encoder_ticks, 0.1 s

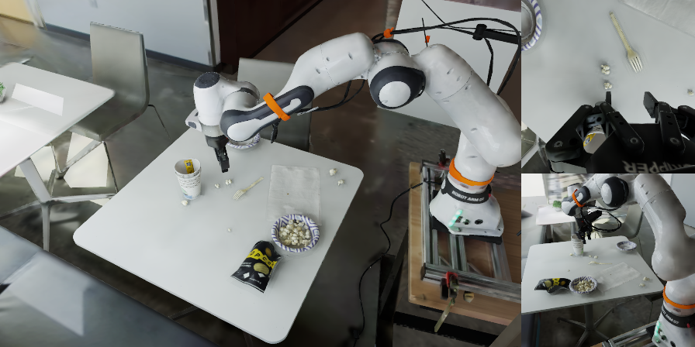R joints 11 51 -1 -69 -9 118 -22, 746 103 147, -1 -16 -99, -59 80 -13, 52. Camera 315 995 997, 24 -70 -67, -95 -31 0
2172,2627,2040,1262,1943,3390,1793,52

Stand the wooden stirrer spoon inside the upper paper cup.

2155,2664,2069,1256,1899,3359,1586,52
